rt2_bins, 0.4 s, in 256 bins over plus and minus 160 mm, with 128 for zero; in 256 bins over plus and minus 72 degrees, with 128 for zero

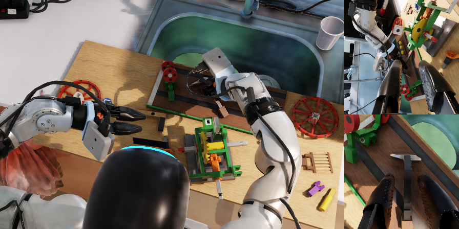R 424 -58 67, 45 43 -78, 68 -73 -1, 31. L 230 72 203, 26 -87 -42, -46 27 -84, 23. Camera -90 -50 860, 47 8 -88, 16 -99 0

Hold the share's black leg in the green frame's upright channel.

0 131 130 124 128 128 128 255 128 128 128 128 128 128 180
